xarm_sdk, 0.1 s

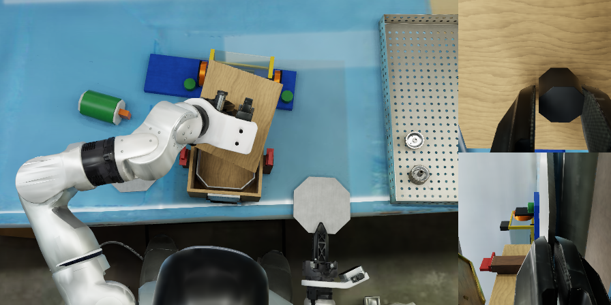R 177 -187 5, 100 4 0, 0 1 -100, 4. L 328 8 189, 39 -41 -82, -85 18 -50, 26. Camera 81 -17 955, 24 2 -97, 10 -99 0
right.set_servo_cartesian([177.1, -186.8, 4.8, -89.8, 0.5, -87.4])
right.set_gripper_position(37)
left.set_servo_cartesian([327.9, 7.9, 188.7, -148.9, -16.1, -111.6])
left.set_gripper_position(260)

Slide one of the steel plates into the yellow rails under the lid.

right.set_servo_cartesian([177.5, -186.7, 31.1, -89.8, 0.2, -87.0])
right.set_gripper_position(0)
left.set_servo_cartesian([331.2, 4.7, 189.9, -148.6, -22.9, -107.9])
left.set_gripper_position(0)
